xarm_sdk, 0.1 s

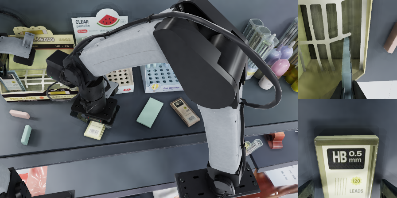R 216 63 11, -1 2 -100, -42 -91 -2, 67. L 348 294 104, 0 3 -100, -100 3 1, 9. Camera -91 15 554, 55 -17 -82, -18 -98 9
right.set_servo_cartesian([216.2, 62.5, 11.2, -179.0, 1.1, -24.7])
right.set_gripper_position(583)
left.set_servo_cartesian([348.1, 294.4, 103.5, 179.7, 1.9, -91.5])
left.set_gripper_position(76)

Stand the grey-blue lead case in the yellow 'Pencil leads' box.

right.set_servo_cartesian([216.3, 62.5, 11.3, -178.9, 1.0, -24.7])
right.set_gripper_position(588)
left.set_servo_cartesian([347.5, 297.5, 101.8, 179.8, 1.3, -91.9])
left.set_gripper_position(0)
